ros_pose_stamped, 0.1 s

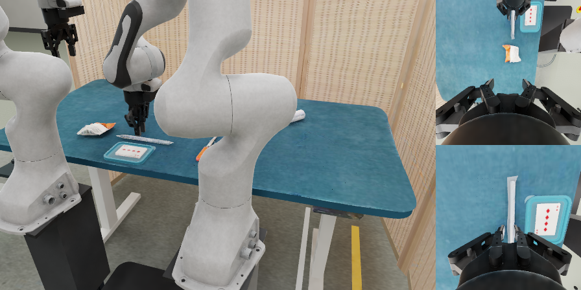R 360 187 41, 2 2 -100, -100 -5 -2, 24. L 363 449 273, 0 0 -100, -100 -5 0, 69. Camera -536 -428 576, 82 30 -50, 34 -94 0
right_pose: {position: {x: 0.3602, y: 0.1868, z: 0.0405}, orientation: {x: -0.725, y: 0.689, z: 0.000, w: 0.011}}
right_gripper: {position: 0.0236}
left_pose: {position: {x: 0.3632, y: 0.4486, z: 0.2735}, orientation: {x: -0.723, y: 0.690, z: -0.002, w: 0.001}}
left_gripper: {position: 0.0695}

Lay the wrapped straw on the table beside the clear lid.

right_pose: {position: {x: 0.3530, y: 0.1791, z: 0.1097}, orientation: {x: -0.727, y: 0.686, z: 0.002, w: -0.002}}
right_gripper: {position: 0.0235}
left_pose: {position: {x: 0.3632, y: 0.4487, z: 0.2732}, orientation: {x: -0.724, y: 0.690, z: -0.002, w: 0.001}}
